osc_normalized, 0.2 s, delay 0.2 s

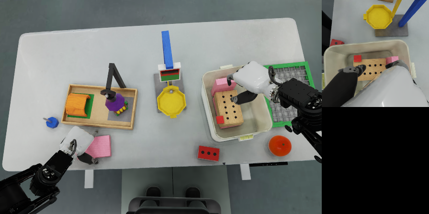R 431 -189 132, 2 40 -92, 100 8 5, 38, tips 30 96 226, 41 153 226, 11 109 168, -6 123 161, -22 138 155. L 281 306 -43, -1 0 -100, 100 6 -1, 91, tips -66 62 229, -74 177 215, -16 105 170, 1 120 164, 17 134 159. Camera 160 -10 869, 29 5 -96, 1 -100 -5

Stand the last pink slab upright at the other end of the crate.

[0.000, 0.000, 0.000, 0.000, 0.000, 0.000, 0.13, 0.000, 0.000, 0.000, 0.000, 0.000, 0.000, 0.000, 0.000, 0.000, 0.000, 0.000, 0.000, 0.000, 0.000, 0.000, 0.008, -0.002, 0.005, -0.004, -0.005, 0.001, -0.22, 0.000, 0.000, 0.000, 0.000, 0.000, 0.000, 0.000, 0.000, 0.000, 0.000, 0.000, 0.000, 0.000, 0.000, 0.000]
